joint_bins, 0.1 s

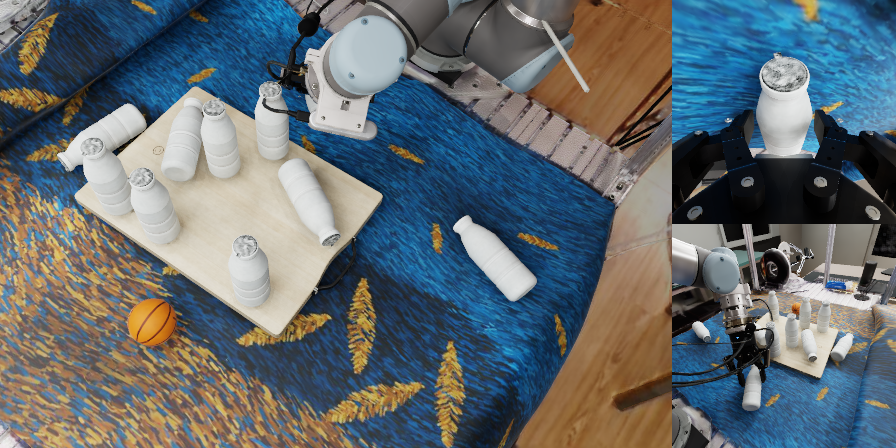R joints -7 -99 128 -96 -120 -32, 238 -94 33, -41 -46 -79, 57 -80 17, 61. Camera 783 312 765, -42 -27 -87, -62 79 6

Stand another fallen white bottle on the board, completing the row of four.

127 128 128 128 128 127 62
